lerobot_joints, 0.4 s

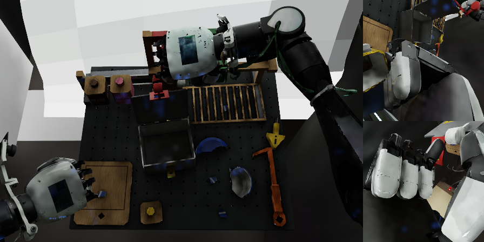R joints 3 -95 122 -102 77 7, 546 -18 210, -41 18 -90, 4 -98 -22, 26, tips 51 105 74, 54 54 78, 28 80 14, 41 79 -2, 54 79 -14. L joints 27 -15 36 85 -32 26, 340 235 151, 0 1 -100, 42 -91 -1, 46, tips 38 -110 75, 38 -37 78, 23 -73 15, 37 -72 0, 53 -72 -12. Camera 147 -12 851, 43 0 -90, -4 -100 -2
{"right_j1.pos": 2.6, "right_j2.pos": -94.9, "right_j3.pos": 122.4, "right_j4.pos": -101.7, "right_j5.pos": 77.2, "right_j6.pos": 7.4, "right_grip.pos": 27, "right_thumb_x.pos": 51.3, "right_thumb_y.pos": 104.8, "right_thumb_z.pos": 73.8, "right_index_x.pos": 53.6, "right_index_y.pos": 53.9, "right_index_z.pos": 78.1, "right_middle_x.pos": 27.6, "right_middle_y.pos": 79.9, "right_middle_z.pos": 14.2, "right_ring_x.pos": 40.7, "right_ring_y.pos": 78.9, "right_ring_z.pos": -1.7, "right_little_x.pos": 54.2, "right_little_y.pos": 78.8, "right_little_z.pos": -14.0, "left_j1.pos": 27.1, "left_j2.pos": -15.1, "left_j3.pos": 36.2, "left_j4.pos": 85.0, "left_j5.pos": -32.0, "left_j6.pos": 25.9, "left_grip.pos": 47, "left_thumb_x.pos": 38.4, "left_thumb_y.pos": -109.9, "left_thumb_z.pos": 75.3, "left_index_x.pos": 38.4, "left_index_y.pos": -37.3, "left_index_z.pos": 78.4, "left_middle_x.pos": 23.3, "left_middle_y.pos": -72.7, "left_middle_z.pos": 15.0, "left_ring_x.pos": 37.5, "left_ring_y.pos": -72.4, "left_ring_z.pos": 0.4, "left_little_x.pos": 52.6, "left_little_y.pos": -72.2, "left_little_z.pos": -12.1}

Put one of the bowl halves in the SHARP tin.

{"right_j1.pos": 1.2, "right_j2.pos": -82.8, "right_j3.pos": 107.2, "right_j4.pos": -101.3, "right_j5.pos": 75.0, "right_j6.pos": 7.0, "right_grip.pos": 34, "right_thumb_x.pos": 51.3, "right_thumb_y.pos": 104.6, "right_thumb_z.pos": 73.8, "right_index_x.pos": 53.5, "right_index_y.pos": 54.5, "right_index_z.pos": 77.9, "right_middle_x.pos": 27.6, "right_middle_y.pos": 79.9, "right_middle_z.pos": 14.2, "right_ring_x.pos": 40.7, "right_ring_y.pos": 78.9, "right_ring_z.pos": -1.7, "right_little_x.pos": 54.2, "right_little_y.pos": 78.8, "right_little_z.pos": -14.0, "left_j1.pos": 27.1, "left_j2.pos": -15.1, "left_j3.pos": 36.2, "left_j4.pos": 85.0, "left_j5.pos": -32.0, "left_j6.pos": 25.9, "left_grip.pos": 0, "left_thumb_x.pos": 38.4, "left_thumb_y.pos": -110.0, "left_thumb_z.pos": 75.3, "left_index_x.pos": 38.4, "left_index_y.pos": -37.2, "left_index_z.pos": 78.5, "left_middle_x.pos": 23.3, "left_middle_y.pos": -72.7, "left_middle_z.pos": 15.0, "left_ring_x.pos": 37.5, "left_ring_y.pos": -72.4, "left_ring_z.pos": 0.4, "left_little_x.pos": 52.6, "left_little_y.pos": -72.2, "left_little_z.pos": -12.1}
